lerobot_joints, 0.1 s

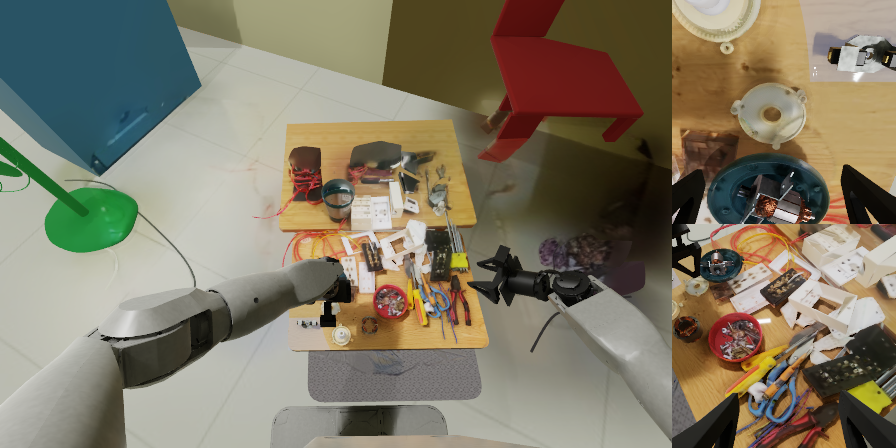R joints 9 -44 17 86 -15 -6 41, 470 -301 255, 44 63 -64, 82 -57 0, 61. L joints 39 22 -91 -58 -65 -29 41, 470 84 74, 1 0 -100, -1 100 0, 83. Torso joints -414. Base. Camera 158 59 1059, 50 0 -86, -1 -100 -1
{"right_j1.pos": 9.2, "right_j2.pos": -44.1, "right_j3.pos": 17.2, "right_j4.pos": 85.6, "right_j5.pos": -14.6, "right_j6.pos": -5.7, "right_j7.pos": 40.6, "right_grip.pos": 67, "left_j1.pos": 39.1, "left_j2.pos": 22.3, "left_j3.pos": -91.5, "left_j4.pos": -57.5, "left_j5.pos": -64.7, "left_j6.pos": -28.8, "left_j7.pos": 41.5, "left_grip.pos": 92, "t1.pos": -414.2, "forward.pos": 0.0, "left.pos": 0.0, "turn_left.pos": 0.0}

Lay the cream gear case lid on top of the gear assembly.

{"right_j1.pos": 9.2, "right_j2.pos": -44.1, "right_j3.pos": 17.2, "right_j4.pos": 85.6, "right_j5.pos": -14.6, "right_j6.pos": -5.7, "right_j7.pos": 40.6, "right_grip.pos": 69, "left_j1.pos": 38.3, "left_j2.pos": 21.1, "left_j3.pos": -92.0, "left_j4.pos": -55.3, "left_j5.pos": -65.3, "left_j6.pos": -28.9, "left_j7.pos": 40.2, "left_grip.pos": 93, "t1.pos": -414.2, "forward.pos": -0.1, "left.pos": 0.0, "turn_left.pos": 0.0}
